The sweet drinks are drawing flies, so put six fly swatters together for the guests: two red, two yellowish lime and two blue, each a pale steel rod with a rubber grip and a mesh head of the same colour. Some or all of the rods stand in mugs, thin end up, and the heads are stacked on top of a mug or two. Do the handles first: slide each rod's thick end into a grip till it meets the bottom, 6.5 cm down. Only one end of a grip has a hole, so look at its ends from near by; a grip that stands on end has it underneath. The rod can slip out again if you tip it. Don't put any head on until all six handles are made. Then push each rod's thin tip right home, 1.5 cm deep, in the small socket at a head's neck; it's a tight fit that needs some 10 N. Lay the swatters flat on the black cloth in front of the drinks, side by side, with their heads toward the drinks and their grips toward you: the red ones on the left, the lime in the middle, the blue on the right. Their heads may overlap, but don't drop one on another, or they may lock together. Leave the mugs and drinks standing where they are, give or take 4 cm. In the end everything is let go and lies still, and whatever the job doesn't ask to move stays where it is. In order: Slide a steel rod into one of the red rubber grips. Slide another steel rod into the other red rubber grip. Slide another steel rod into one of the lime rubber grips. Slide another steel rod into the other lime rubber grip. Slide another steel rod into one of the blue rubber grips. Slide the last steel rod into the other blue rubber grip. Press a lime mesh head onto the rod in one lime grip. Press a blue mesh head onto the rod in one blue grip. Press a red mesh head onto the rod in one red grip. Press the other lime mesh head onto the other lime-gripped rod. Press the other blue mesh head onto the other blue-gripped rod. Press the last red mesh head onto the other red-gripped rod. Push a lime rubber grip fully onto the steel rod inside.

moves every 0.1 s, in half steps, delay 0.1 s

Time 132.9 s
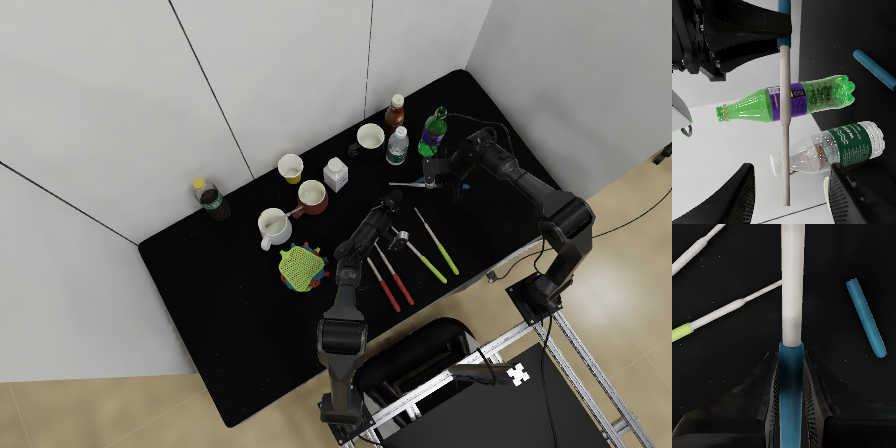C573 R567800367485599493497506600012 L530787357547529583482596477041

R538536478499534488490 L361482476455418437495
R537534476501538487490 L363486476458418433495
R536534472501542489490 L369492474462418425495
R533534469501544489490 L375494473465418422500
R529536468502546491490 L385498470470420417500
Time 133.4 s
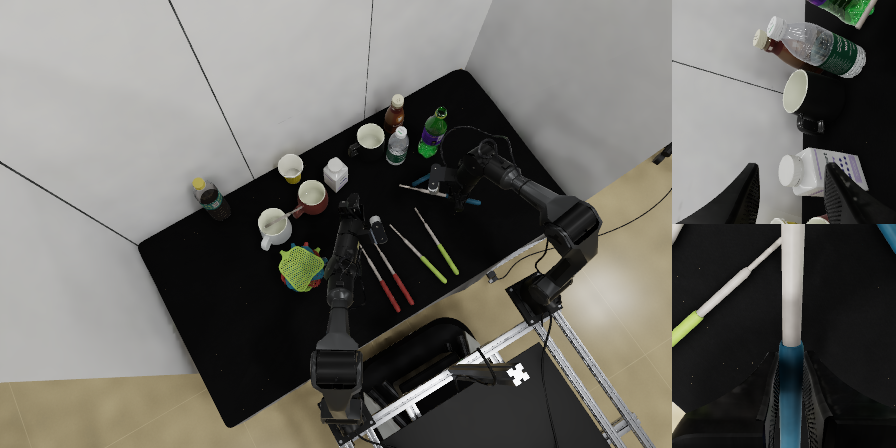C573 R575807361494600494524508597012 L503783353512541590544579458035

R527536468504546493490 L391500471471420414500
R525536469505546495490 L402502472474420410500
R522536467505544495490 L409500476478420409500
R521538468503544495490 L422500479483422405500
R520540466501546496490 L431502481485422405500
